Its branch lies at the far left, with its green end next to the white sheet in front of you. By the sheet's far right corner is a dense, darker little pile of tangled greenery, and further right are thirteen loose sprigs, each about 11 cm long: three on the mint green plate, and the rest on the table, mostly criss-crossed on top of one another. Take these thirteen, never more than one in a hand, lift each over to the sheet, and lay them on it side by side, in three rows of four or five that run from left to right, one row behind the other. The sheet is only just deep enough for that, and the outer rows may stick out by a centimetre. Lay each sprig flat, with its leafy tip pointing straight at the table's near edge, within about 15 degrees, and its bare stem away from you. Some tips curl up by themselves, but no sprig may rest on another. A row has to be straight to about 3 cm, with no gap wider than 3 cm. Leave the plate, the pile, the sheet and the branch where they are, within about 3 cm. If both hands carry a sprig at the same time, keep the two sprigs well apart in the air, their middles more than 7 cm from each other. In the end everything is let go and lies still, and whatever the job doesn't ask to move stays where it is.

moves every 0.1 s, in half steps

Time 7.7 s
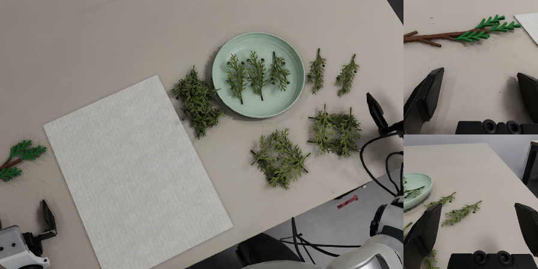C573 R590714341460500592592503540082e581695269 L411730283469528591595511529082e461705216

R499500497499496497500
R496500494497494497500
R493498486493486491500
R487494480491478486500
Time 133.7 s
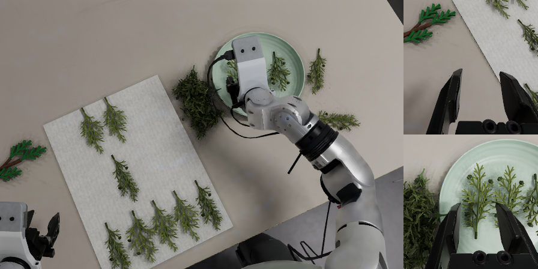C573 R518720349484571569597500523038e559686289 L429713278507567574600499491041e445657210

R495492502
R495494502
R496494500
R496494500
R496494500
R496494500
R496494500
R496494500
R496496500
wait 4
R502508501496500500500
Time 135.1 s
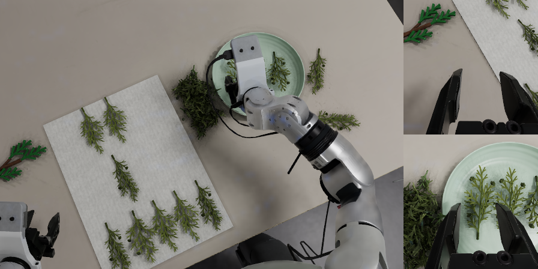C573 R517720349483570569597500524038e559686289 L429713278507567574600499491041e445657210

R504520501492502499500
R504532500488502497500
R505536498488500497500
R505538498493500497500
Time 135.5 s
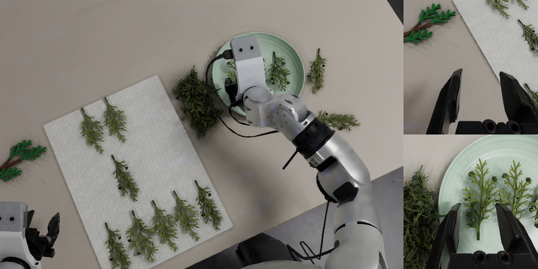C573 R518724349484574565597501523038e557686289 L429713278507567574600499491041e445657210

R504538500
R503534499
R509534499
R507528499
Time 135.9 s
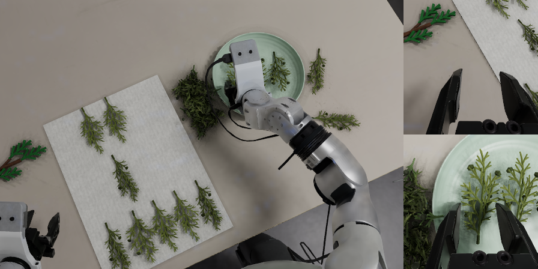C573 R518728349484574565597501523038e556687289 L429713278507567574600499491041e445657210

R505522498
R505516498499500497462
R505512498499500497462
R506510496499500497472
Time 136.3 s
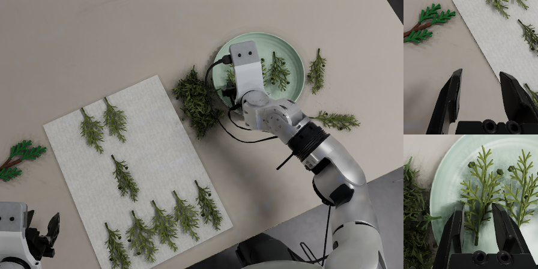C573 R518729349484574565597501523029e556688289 L429713278507567574600499491041e445657210

R506510496497500497472
R504510495496500499472
R504500495
R504488495
R504474495
R503460499
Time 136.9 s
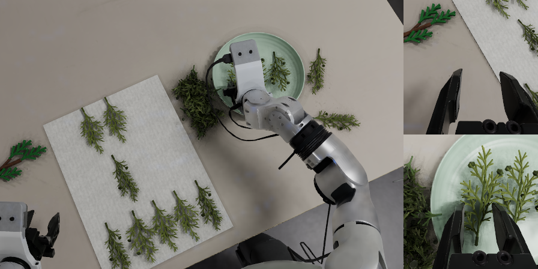C573 R518727349485575564597500523029e557687289 L429713278507567574600499491041e445657210

R502456501
R498456499
R499460497500496500490
R499462497502492501490
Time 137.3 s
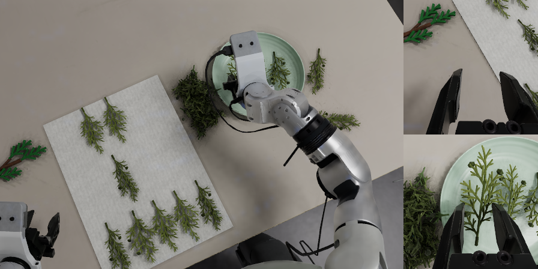C573 R518720349484575564597500524029e558684290 L429713278507567574600499491041e445657210

R499472493503482503490 L507502505498504499500
R492480488505474504490 L514502508499508497500
R488482480504464506490 L536500519500520496500
R487488473503458503490 L552498525501528496500
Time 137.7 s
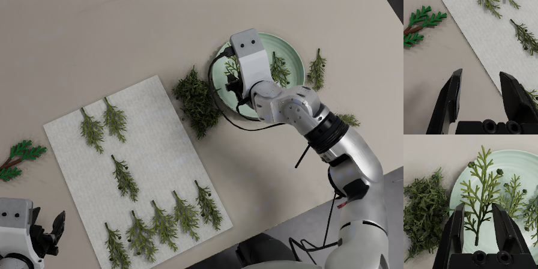C573 R516714347471572563592502540029e562682290 L433713280514567573599498484041e444658211

R488490470504456501490 L567498531501536496500
R487492467504458501490 L577498533501540496500
R491498473502470501490 L558498523501530498500
R494498472502470501490 L556496520500530500512
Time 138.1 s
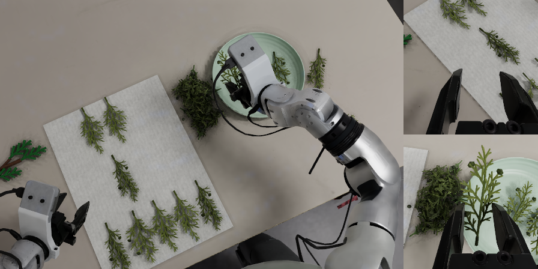C573 R514712342456569557580502560029e567680290 L444712285529566569593496464043e443663213

R495498468500466500490 L568496525501534498512
R498500473501474498490 L556496522501528498507
R497502469501472498490 L562498518500530500500
R497502464501468498490 L569494521500534500500
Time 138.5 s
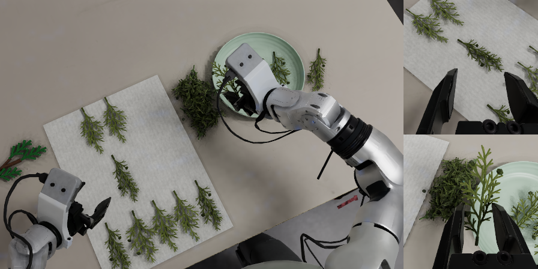C573 R513711337446569549568501574029e571678289 L454712289542565563585496448052e442666217

R501502470499474497490 L561492520501530498500
R500502468499474497490 L561496515498530499500
R498504461498468499490 L568496514500534500500
R501502470501474498490 L563496514500530500500
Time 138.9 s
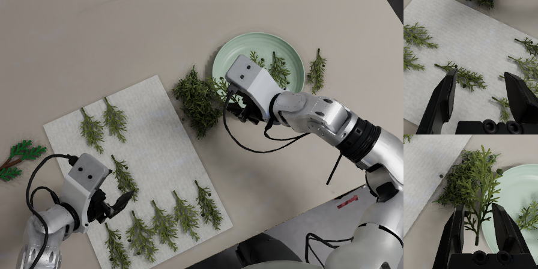C573 R512710331439569538553500585029e574675288 L465710292553565554574496433052e442670223

R499506465499472497490 L562494512499530502500
R499508459497470497490 L572492514499534502500
R503506467499474497490 L564494513499530502500
R503504467499472497490 L565494509499532502500
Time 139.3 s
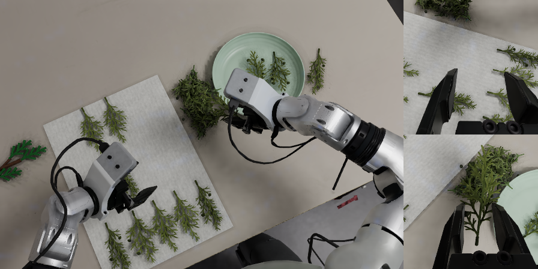C573 R511711325434570527537500593029e576674287 L476709295562565544561496421052e442672230

R503504460499468497490 L571490511500534504500
R506506468500476496490 L563490510501530503500
R502504462499472497490 L557492508500528506500
R503506454497466497490 L564490506500530506500
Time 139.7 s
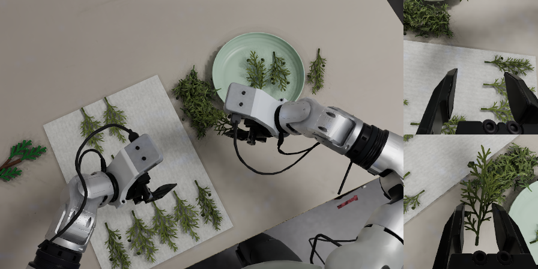C573 R511711317431571514520500598029e578672286 L487708296567567532545497411052e444673237

R506504468499474497490 L553492506499524504500e516510541
R505502465500474496490 L543494504499520504500e516510535
R507502462500470496490 L543488506503518503500
R507502471501476496490 L538486507503516503500
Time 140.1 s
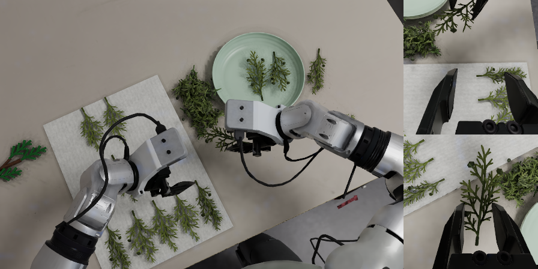C573 R511711310431573501501500600029e579671286 L494707297569568523534497406052e447675244

R507502473501478498490 L530488506503514503500
R504502474499478497490 L529492503503512503500
R505502476499480497490 L527492502503512503500
R506502481499484497490 L522492500501508503500
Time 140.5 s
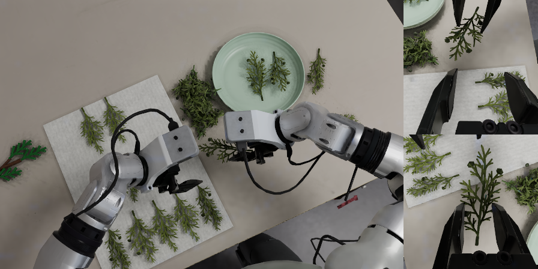C573 R511712306432573491488500599029e579670286 L498706298569569520529498404052e448674247

R505502483498486499490 L519492501502508501500
R506502485499488497490 L516492502502506501500
R506502490501492498490 L514492501502506501500
R506502490501492498490 L510492502
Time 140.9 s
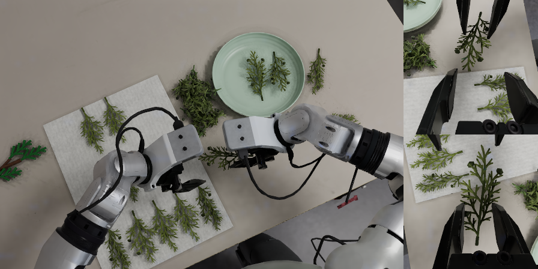C573 R511712302434574486480500598029e579670286 L499706298569570518528498404052e449674248

R506502490498490499490 L508494501
R507504492498492499490 L508492501
R506502496 L510492502
R507502499501498498490 L510492502
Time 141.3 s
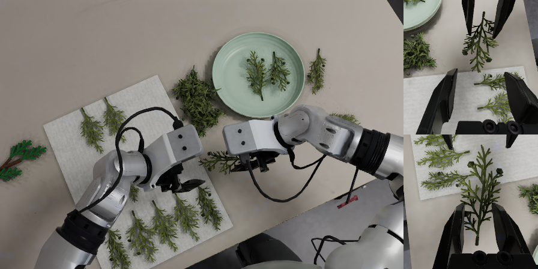C573 R512712301435574483475500597029e579670285 L499706298569570518528497404052e449674248

R506502500 L510492502
R506502502 L510492502
R505502504 L511492500504504500500
R505502504 L506494500
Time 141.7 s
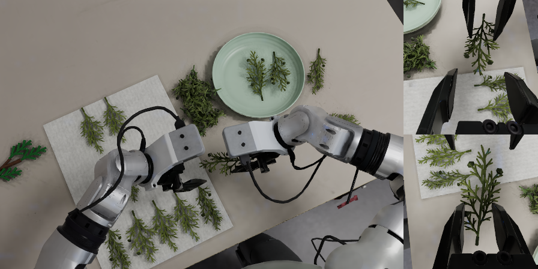C573 R512712300435574482474500596029e579670285 L500706298569570518527498404052e449674249

R505502504 L504496500
R505502504 L504496501
R505502504 L502496501
R505502504 L502496501
R503502503 L502496501
R503502503 L502496501
R503502503 L502496501
R503502503 L502496501
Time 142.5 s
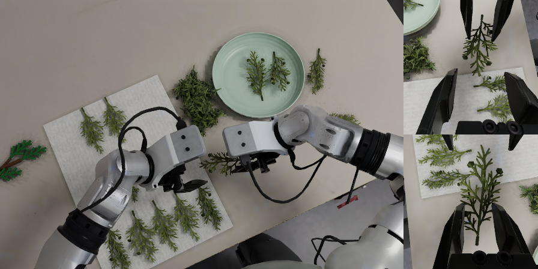C573 R512712300435574482473500596029e579670285 L500706297570570518526498403052e449674249

R503502503
R503502503
R503502503
R503502503
hold
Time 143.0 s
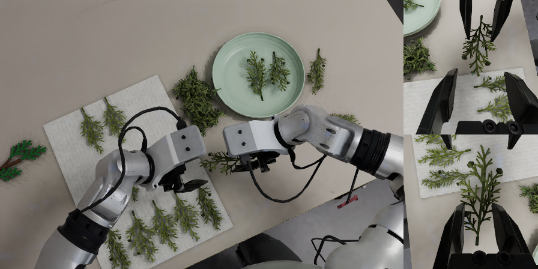C573 R512712300435574482474500597029e579670285 L500705297570570518526499403052e449674249

hold
hold
L506508502
L511514504
L519522506499500502500
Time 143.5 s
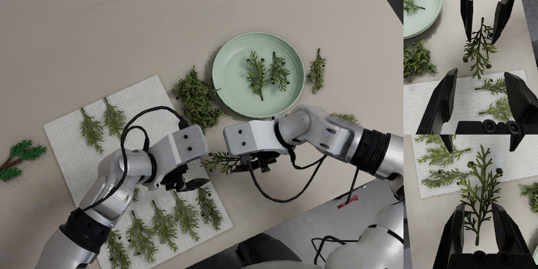C573 R512712301435574482474501597029e579670285 L502706298570569519526500403052e449675249

L520530504
L523532503
L520532504
L520528504
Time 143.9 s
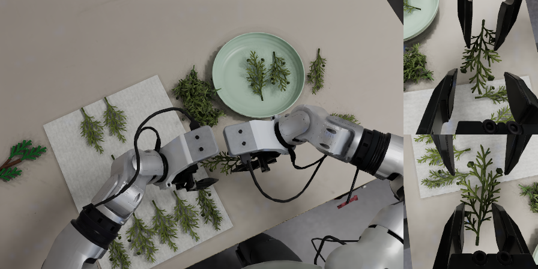C573 R512712301435574482474501597029e579670285 L505710299569570519526500403052e452677251

L516524502
L510520502
L509516499
L505512498499500502460
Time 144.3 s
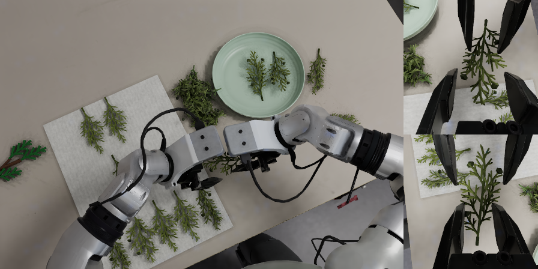C573 R512712301435574482474501597029e579670285 L507713300569570519527500404046e453678252

L505508498499500502460
L503506497497500501460
L503506497497500501469
L503506497498500499469
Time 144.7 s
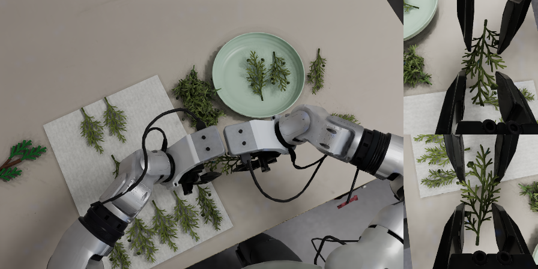C573 R513712301436574483475501597029e579670285 L507713300568570519527500404031e453678252

L501506496498500499469
R500498500499500502519 L501504496
R500498500499500502519 L501506496
R500500500500500500516 L501506496
L501504496
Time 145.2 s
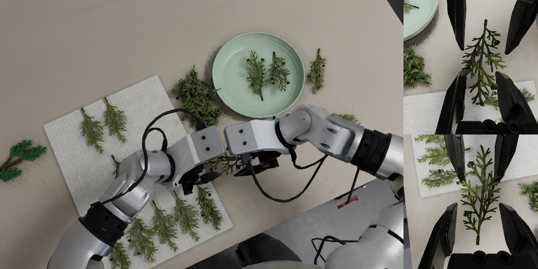C573 R513712301435574482475501597046e580669285 L507713300568570519527500404031e453679252

L501504496
L501504496
L501504498
R504492501 L501504496
R510484502 L501504496
R517476505 L491504494
R518470503 L481504493
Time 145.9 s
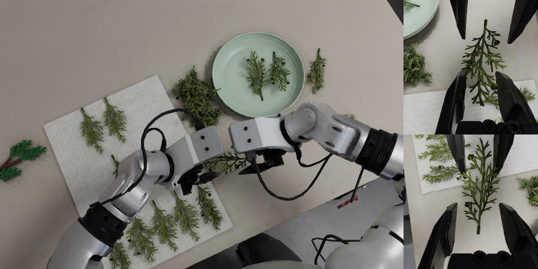C573 R515710302436575483475501597046e581668284 L506713300568571520528500404031e452678252

R526474510499500502500 L474502494500498500490
R530478516498502499500 L473502498501494498490
R543496532498508495500 L475500514501484496490
R554514543500512489500 L479498526502476494490
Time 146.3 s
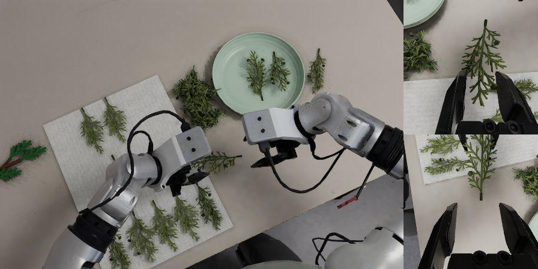C573 R521708305437576484478503597046e583665283 L501713301567570525534501406031e451678249

R541514533501510492500 L489498522501480496490
R548522532500512489500 L489500523500478496490
R556524537498512488500 L485500526500476496490
R563526542499514487500 L484500528500474494490
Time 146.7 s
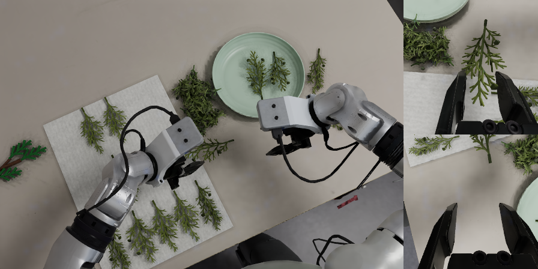C573 R529711311441580488485503599046e584665282 L498713306564568535547502412031e451679249

R567526542500516485500 L482500529500472494490
R570528541500516485500 L481500531500470494490
R569526538500516485500 L484500530500472494490
R571526537501516486500 L481500531500470494490
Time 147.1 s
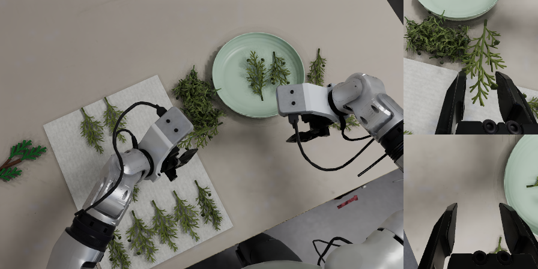C573 R539714318446584493493504600046e584665281 L495712311559566546560502420031e451681249

R573528533500516485500 L478500534500468494490
R564524530501514487500 L480500529500472494490
R566524528501514486500 L479500530502468494490
R569526527500514485500 L473500535502462494490
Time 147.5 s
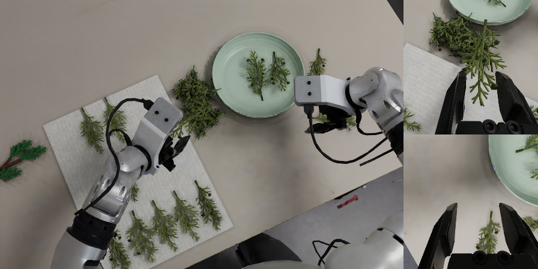C573 R551718324453588499503502600046e584666282 L490712318549564559576502435031e452683249

R568526525500514485500 L467500539500456494490
R561524520501514486500 L466502538500456494490
R550518516503510488500 L465506533499456493490
R541518510500508489500 L466508532499458493490
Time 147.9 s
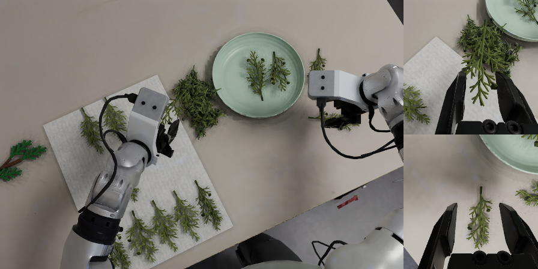C573 R560722328459591504510501599046e583668282 L484712325533562571591500458031e456686251

R532514506499506493500 L465510529498456495490
R523510501498506495500 L466514525497456497490e532528513
R513504499 L467520519494456498490
R509504499 L465520518496456500490
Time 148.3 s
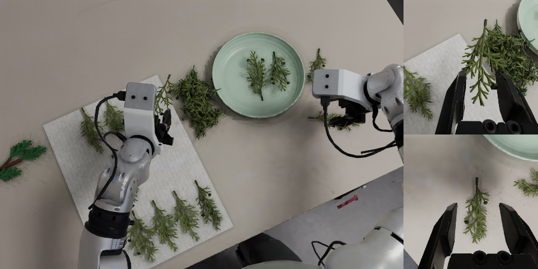C573 R563723329461592504512501599046e583668283 L478714329515562577599496483031e461690253

R510504497 L460524514495456502490
R507504499 L470526510493458501490
R507504499 L472528506491458501490
R508504497 L477524504493460501490
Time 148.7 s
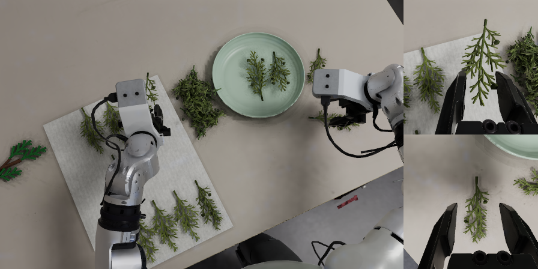C573 R563723329461592504513501599046e583668283 L472718331494566575599497511031e466693255

R507502499 L482518502495472502490
R505502498 L486514499495476502490
R508504497 L488514497495478502490
R505502498 L497510501497484503490
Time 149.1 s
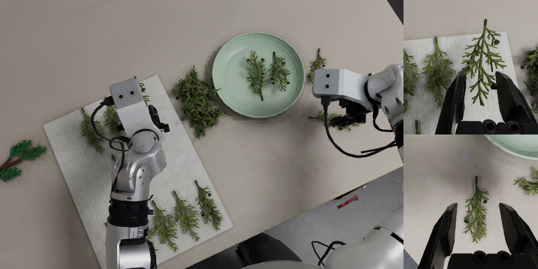C573 R563723329461592504513501599046e583668283 L468721331482568571596497527031e470694257

R505502498 L494510500497482503490
R507502499 L496510499497482503490
R507502499 L498506499497484503490
R507502499 L498504499497486503490
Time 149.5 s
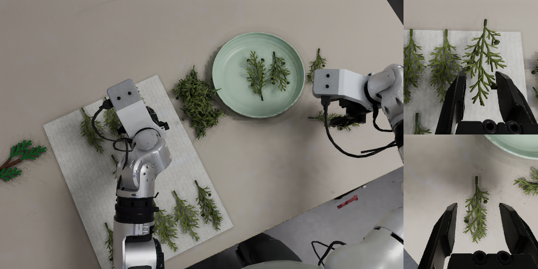C573 R563723329461592504513501599046e583668283 L466723330474570566592498539031e473695257

R505502498 L502502501499492504490
R505502498 L508500501
R505502498 L507498503
R504502500 L512498503
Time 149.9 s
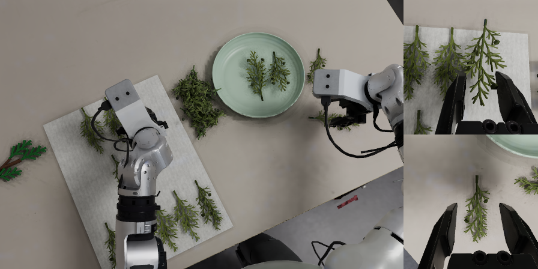C573 R563723329462592504513501599046e583668283 L465723330471571564590499543031e473695258

R504502500 L512498503
R505502498 L512498503
L512498503
L512498503
R504502500 L512498503
R505502498 L510498502
R504500500 L506498502
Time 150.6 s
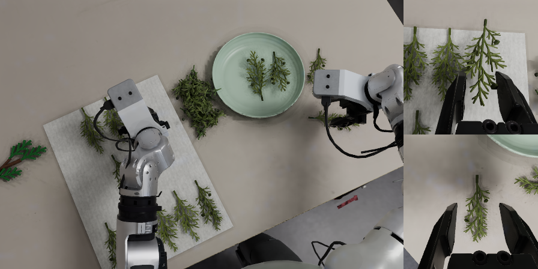C573 R563723329462592504513501599046e583668283 L466723330471570565591500541031e473695258

L504500501
hold
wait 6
R500508500 L504508501498494499490
R500516500 L506518502496490499490
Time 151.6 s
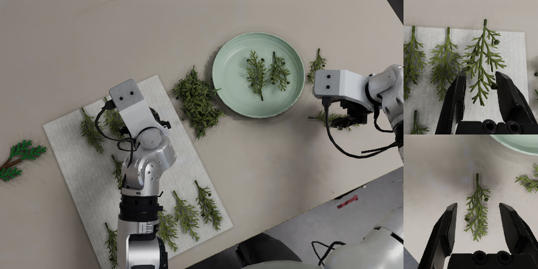C573 R564724329462592504513501599046e582669283 L467724330470571564591500542031e474695258

R498524499 L504524501498492499490
R499530497 L495524502
R501530498 L495524502
R500530500 L498528499
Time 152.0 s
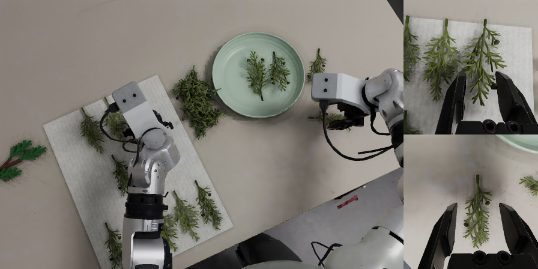C573 R563728329462592504513501599046e582671283 L467728330468571563589500545031e476695258

R503528499 L500520500
R501526498 L498514499
R501520498 L500506500500500500514
R501516498 L500504500500500500512
